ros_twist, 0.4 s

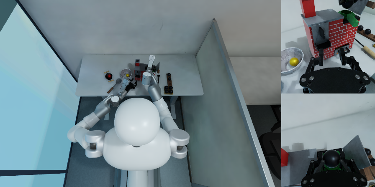R 658 -113 207, 84 -21 -50, -24 -97 0, 38. L 546 34 150, 83 -54 -14, -55 -84 0, 33. Camera -129 -11 1228, 46 -1 -89, 0 -100 1

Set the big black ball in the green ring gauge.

right_twist: {linear: {x: 0.007, y: -0.002, z: -0.045}, angular: {x: 0.01, y: 0.00, z: 0.00}}
right_gripper: {position: 0.051}
left_twist: {linear: {x: 0.000, y: 0.000, z: 0.000}, angular: {x: 0.00, y: 0.00, z: 0.00}}
left_gripper: {position: 0.034}
